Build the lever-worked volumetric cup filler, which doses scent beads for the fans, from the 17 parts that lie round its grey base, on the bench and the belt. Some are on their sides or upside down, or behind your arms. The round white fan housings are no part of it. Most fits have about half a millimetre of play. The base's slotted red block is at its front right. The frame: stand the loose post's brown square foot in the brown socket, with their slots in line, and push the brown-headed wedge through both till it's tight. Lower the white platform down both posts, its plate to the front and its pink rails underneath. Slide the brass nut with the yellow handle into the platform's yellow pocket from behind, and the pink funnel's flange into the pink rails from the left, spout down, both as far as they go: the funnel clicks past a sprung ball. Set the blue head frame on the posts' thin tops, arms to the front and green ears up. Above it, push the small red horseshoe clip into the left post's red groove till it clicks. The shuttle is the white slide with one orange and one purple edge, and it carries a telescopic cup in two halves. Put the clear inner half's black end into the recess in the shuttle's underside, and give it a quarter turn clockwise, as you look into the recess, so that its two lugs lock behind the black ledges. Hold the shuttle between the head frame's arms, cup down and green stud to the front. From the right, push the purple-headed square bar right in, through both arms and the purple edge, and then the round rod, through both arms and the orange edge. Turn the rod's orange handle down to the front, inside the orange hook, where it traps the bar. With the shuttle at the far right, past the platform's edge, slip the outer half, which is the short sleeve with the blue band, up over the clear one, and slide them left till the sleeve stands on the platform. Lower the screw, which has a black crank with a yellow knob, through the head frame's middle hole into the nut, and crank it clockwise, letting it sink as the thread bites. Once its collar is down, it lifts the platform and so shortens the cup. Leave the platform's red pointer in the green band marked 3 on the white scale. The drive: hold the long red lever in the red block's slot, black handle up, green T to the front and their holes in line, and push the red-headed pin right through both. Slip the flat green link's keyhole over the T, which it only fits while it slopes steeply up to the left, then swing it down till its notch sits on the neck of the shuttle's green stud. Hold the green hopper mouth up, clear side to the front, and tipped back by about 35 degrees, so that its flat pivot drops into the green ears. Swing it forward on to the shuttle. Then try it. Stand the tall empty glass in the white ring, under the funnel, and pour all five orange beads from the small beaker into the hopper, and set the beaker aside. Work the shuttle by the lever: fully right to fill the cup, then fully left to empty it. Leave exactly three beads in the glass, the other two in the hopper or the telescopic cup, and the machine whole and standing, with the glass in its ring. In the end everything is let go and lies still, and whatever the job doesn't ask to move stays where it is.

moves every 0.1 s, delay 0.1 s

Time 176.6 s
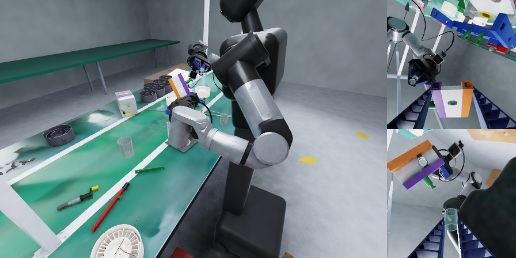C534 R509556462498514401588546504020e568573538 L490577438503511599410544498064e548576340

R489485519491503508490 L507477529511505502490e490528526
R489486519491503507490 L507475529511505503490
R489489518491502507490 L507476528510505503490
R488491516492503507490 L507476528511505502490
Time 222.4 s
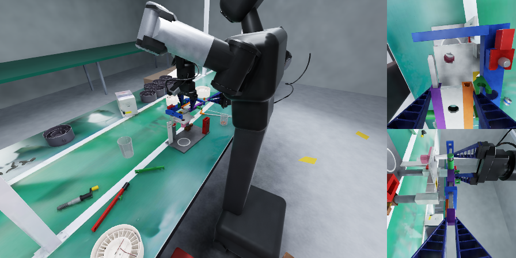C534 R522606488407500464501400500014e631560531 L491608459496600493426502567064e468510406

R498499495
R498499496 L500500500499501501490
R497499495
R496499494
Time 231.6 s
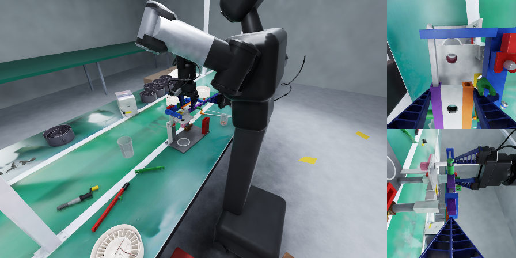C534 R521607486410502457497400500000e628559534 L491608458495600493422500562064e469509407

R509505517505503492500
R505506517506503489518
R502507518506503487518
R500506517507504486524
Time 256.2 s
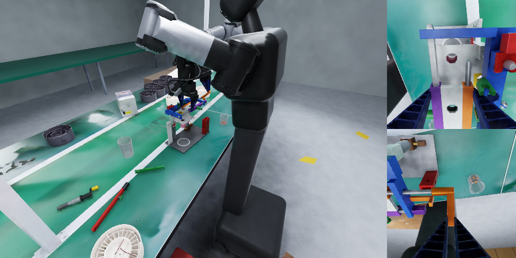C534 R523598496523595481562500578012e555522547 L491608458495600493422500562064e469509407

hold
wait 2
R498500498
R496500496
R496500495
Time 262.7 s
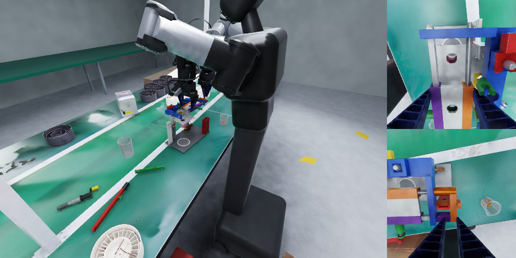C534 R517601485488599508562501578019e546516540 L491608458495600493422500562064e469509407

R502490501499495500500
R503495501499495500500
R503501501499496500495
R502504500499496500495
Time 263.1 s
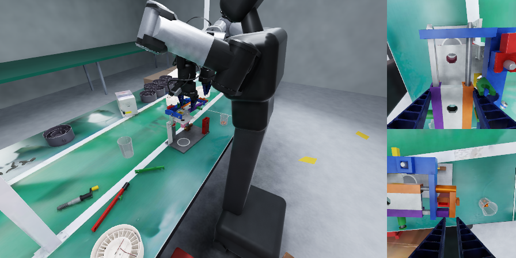C534 R518598485487599505556503583017e549515541 L491608458495600493422500562064e469509407

R502506501500497500493
R502504500500499500494
R502502500500500499495
R502500500500500499495
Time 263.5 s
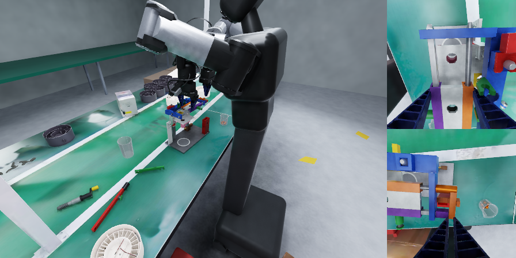C534 R518600485487599505554503584008e549516542 L491608458495600493422500562064e469509407

R502500500500500500495
hold
hold
hold
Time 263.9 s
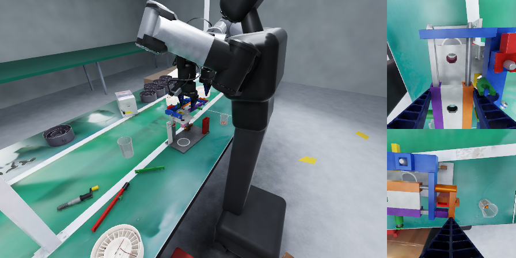C534 R518600486487599505555503584000e549516542 L491608458495600493422500562064e469509407

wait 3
R500503500
R500505500
R501505500
R501505499
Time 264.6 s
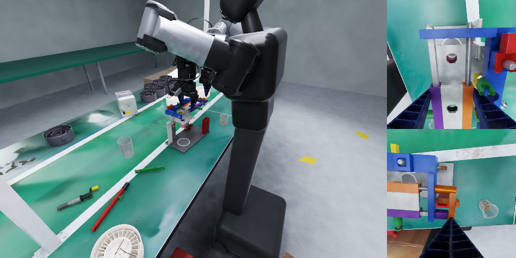C534 R518601486486599505555504584000e549516542 L491608458495600493422500562064e469509407

R501506499
R501505500
R501505500
R501506499
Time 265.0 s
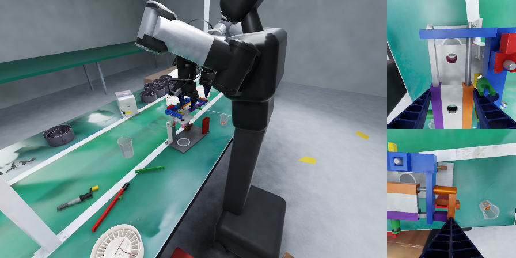C534 R518603486486599505555504584000e549518542 L491608458495600493422500562064e469509407

R501505499
R501505500
R501506500
R501505499
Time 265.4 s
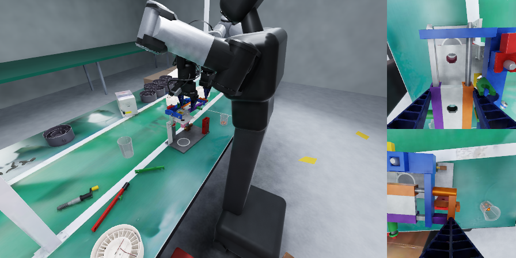C534 R518605486486599505555504584000e549519542 L491608458495600493422500562064e469509407

R501503499
R500500500
hold
R500499500
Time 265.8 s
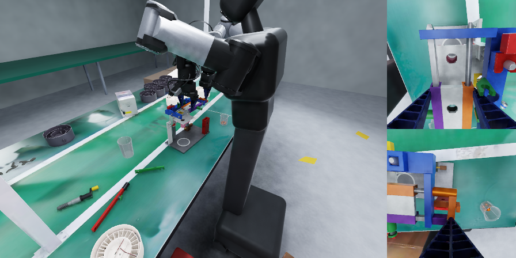C534 R518605486487599505554503584000e548519542 L491608458495600493422500562064e469509407

R500498500
hold
hold
hold
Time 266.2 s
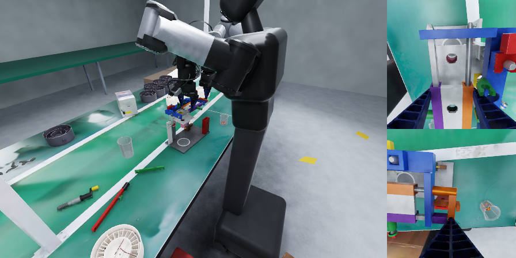C534 R518605486487599504554503584000e548519542 L491608458495600493422500562064e469509406

L501500502502500498508
L503500504504500496500
L504500505505500496500
L505500505505500496500
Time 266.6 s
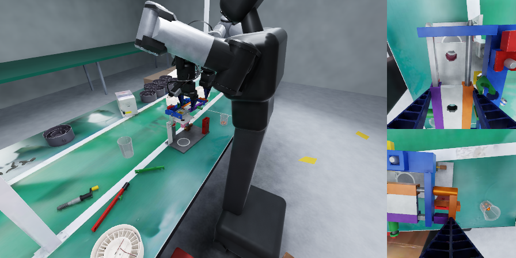C534 R518604486487599505554503584000e548519542 L492608459498600496422501562064e468510404

L505500505505500496500
L504501505505500496500
L504501505505501496500
L504501505505500497500
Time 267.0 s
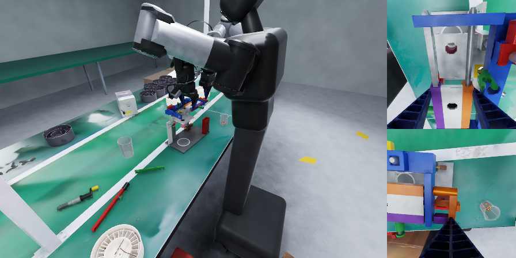C534 R518604486487599505554503584000e548519542 L494608461504600504422501562064e467511400

L503501503503500498500
L500500500500500500500
hold
hold
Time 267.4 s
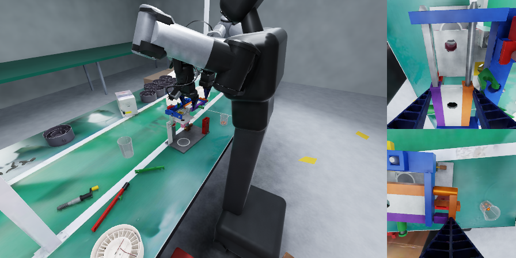C534 R518604486487599505554503584000e548519542 L494608462505600506422500562064e466512398

hold
hold
L500500500500500500514
L500500500500500500514
L500500500500500500508
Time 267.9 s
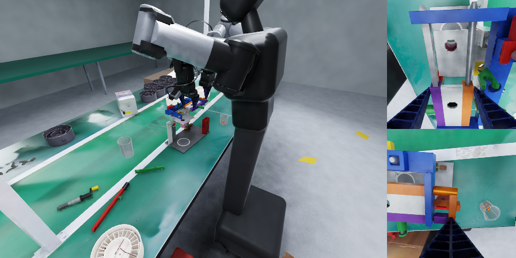C534 R518604486487599505554503584000e549519542 L494608462505600506422500562073e467512399

hold
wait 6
R499492504499498501500 L500490499
R497484507498496501500 L499480499
R492486512498493501500 L497476499
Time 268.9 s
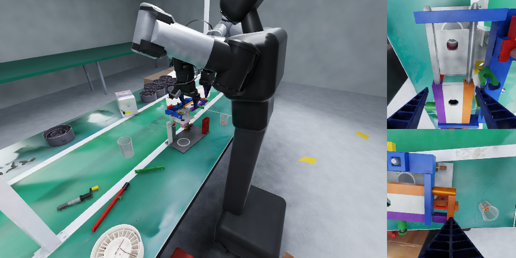C534 R518602487487599503552504585000e551518543 L494605461506600506422501562077e467510398

R489490516497491502500 L497476499
R486499523496489502518 L498486500
R483506527496487502518 L498496501
R490506517497494501512
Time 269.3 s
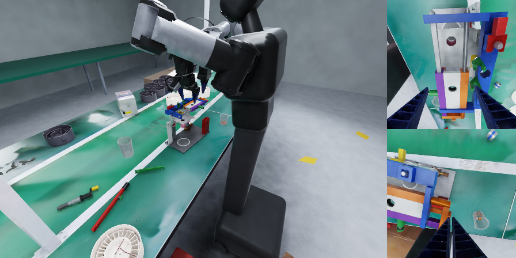C534 R512599495484599497536509593011e559517548 L494598461505600506422500562077e468507396

R491509516498494502520
R487514522498488503518
R488514524498491502510
R488516522499492502518e508516505
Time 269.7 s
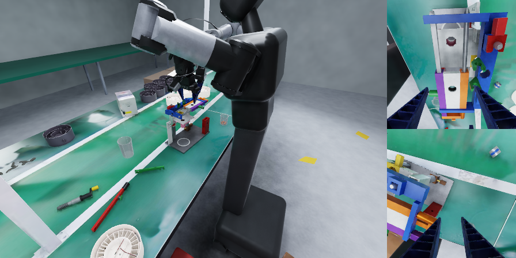C534 R507604504481598490520514597035e566521551 L494598461505600506422500562077e468507396

R486519524499490502516e506518504
R486519524499490502508
R486520523500490502500
R486522523501490502500
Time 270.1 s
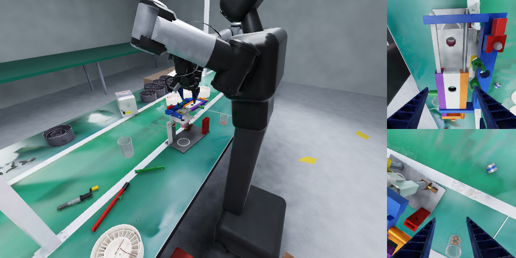C534 R501610513479597487505514599050e568526552 L494598461505600506422500562077e468507396

R486523524501490502500
R492515514501494501500 Le498504498
R493516513501495501500 Le498504498
R489521518502491502500
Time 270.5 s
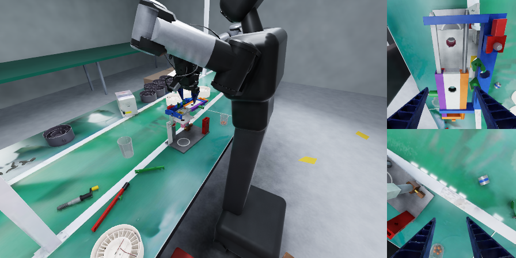C534 R495618522477596486490512599050e566530552 L494598461505600506422500563077e467508395

R489526524503491501500
R493517514502494500500
R493518513502495500500
R489524517503491500500
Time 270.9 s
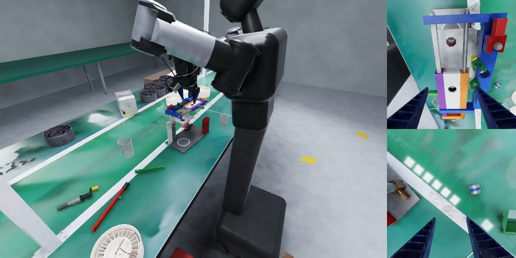C534 R491625530477596487478508597050e564535551 L494598461505600506422500562077e467508395

R489529521503491500500
R494517512502496500500e495516496
R495518510502497499500e494516495
R491521509502494500500
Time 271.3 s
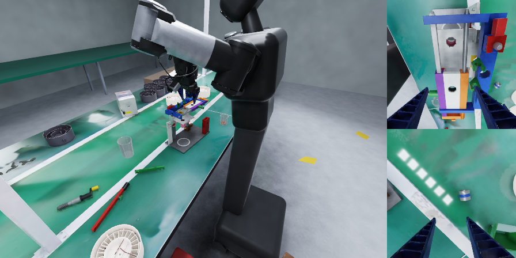C534 R488633536479597488469505595050e560540549 L494598461505600506422500562077e467508395

R493522512502495500500
R496517509501497500500
R497514506501498500500
R498513504501498499500
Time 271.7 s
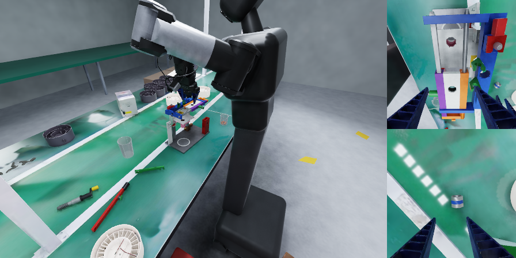C534 R485641540479597489462502593050e557545546 L494598461505600506422500562077e467508395

R498512503501498499500
R499510502
R499509501501499500500
R499508501
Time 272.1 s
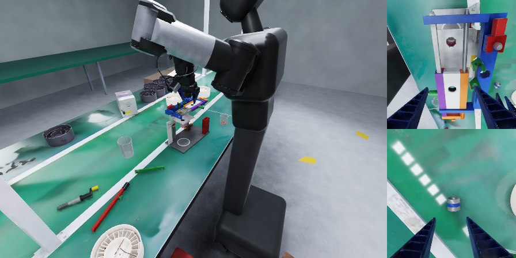C534 R484644541479597490460501592050e555547545 L494598461505600506422500562077e467508395

R500507500500498499500
R500507501
R499508501500499500500
R500505500
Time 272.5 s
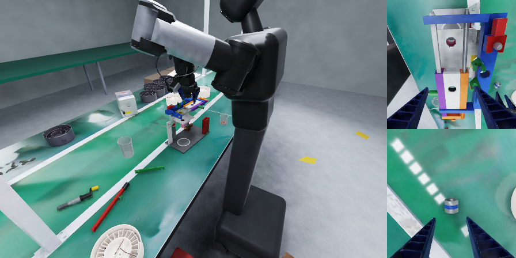C534 R483646542480597490458501591050e553549544 L494598461505600506422500562077e467508395

R501503499
R501502499
R501502499
R501502499
R501501499
R501501499
R500501499
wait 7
R499510499
R497517499
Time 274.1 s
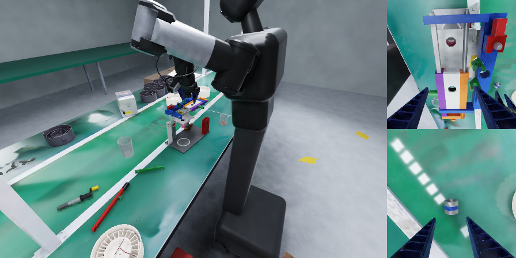C534 R483648542479597490458500591050e553550543 L494598461505600506422500562077e467508395

R498517499500501499500
R499508501
R499507500
R498508500
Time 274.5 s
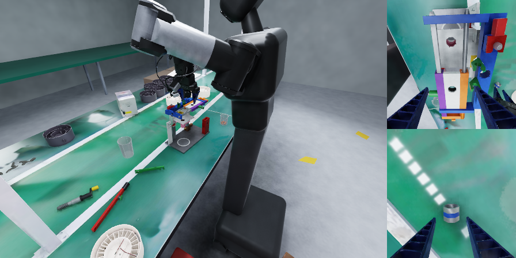C534 R482653542480598490459501591050e551553540 L494598461505600506422500562077e467508395

R499509499
R499507500
R499506500
R499505499
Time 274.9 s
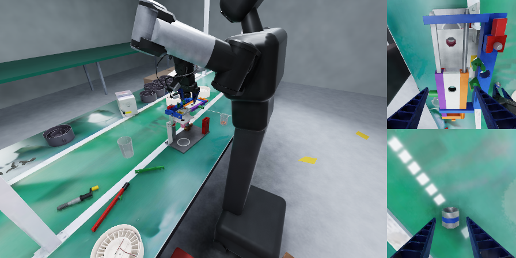C534 R481657542480598490458501591050e549555538 L494598461505600506422500562077e467508395

R499505499
R499505499
R499503499
R500501500500500500460
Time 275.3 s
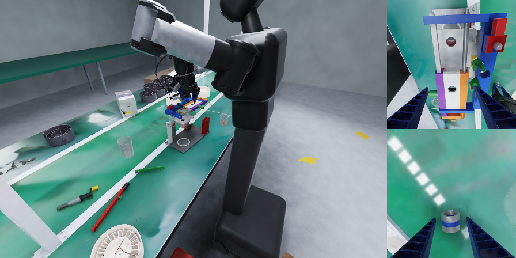C534 R481658542480598490459501591050e548557537 L494598461505600506422500562077e467508395

R500500500500500500460
R500500500500500500463
R500500500500500500473
R500500500500500500473
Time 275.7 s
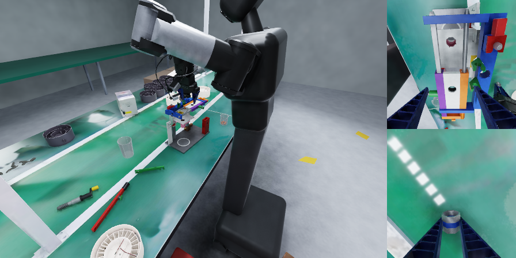C534 R481658542480598490458501591028e549556537 L494598461505600506422500562077e467508395

R500500500500500500473
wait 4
R502493501500501501490 L501490512506499499500
R503486502500501503490 L502480524511498498500
R504483503501501503490 L502477527512498498500
R506484501500502505490 L502477527512498498500
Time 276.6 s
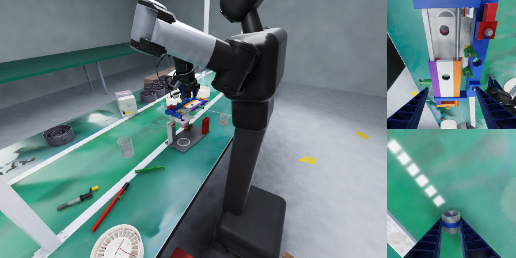C534 R482655542478597491460499592028e552554541 L494593467507598516421496561077e468507393

R507484501500502507490 L501476529513498498500
R508487502500502506490 L501479525511499498500
R509487499500502508490 L501479525513498498500
R512486500500504512490 L501477527516498497500
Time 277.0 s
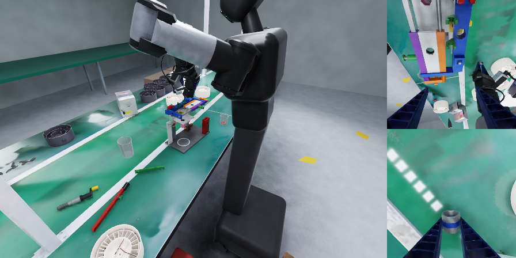C534 R484649544468595493464495593028e562549547 L494584478509594534419487557077e468506390

R511490499499503508490 L501484518511499498500
R512490494498502510490 L500485517511499498500
R511485495499504516490 L500480522516499498500
R518485493498505516490 L498480521518499498500
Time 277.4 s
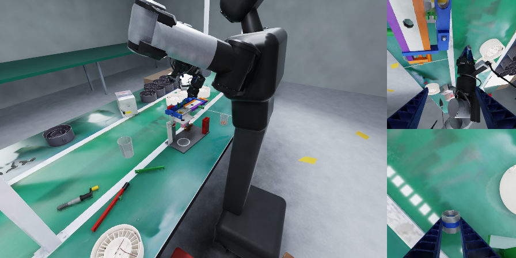C534 R488644544452587495471489595028e575546552 L494576488511585552417479551077e468507386

R515484487497504516490 L498482517518499498500
R514482487498504517490 L496484512518499499500
R513481486498504517490e549515492 L496486509518500500500
R513482483498504517490 L496491503517500502500
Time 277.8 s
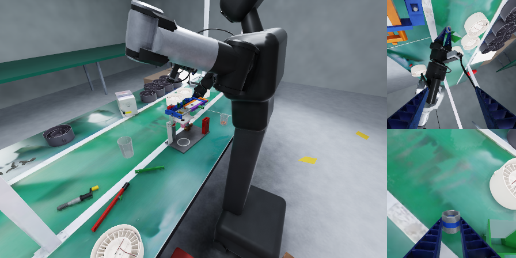C534 R494637541431572498481485597028e595547552 L492567496511566574416466542077e468511378

R513481483499504518490 L496495498517500503500
R512484476498503518490 L498501490516501503500e502531470
R511485474498502517490 L499504484516502504500
R510488471497500516490 L501510477514501505500
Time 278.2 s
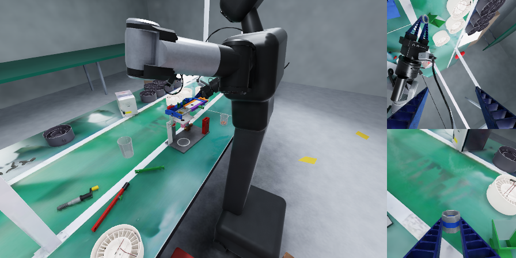C534 R498629532414552500489482598028e615558543 L489565494508545589419451532077e469520367

R509489469497499516490 L503516473511501505500
R507494481498500510490 L504512481507501502500
R505496483497500508490 L505514481505501502500
R503493475498497511490 L507516475506501504500
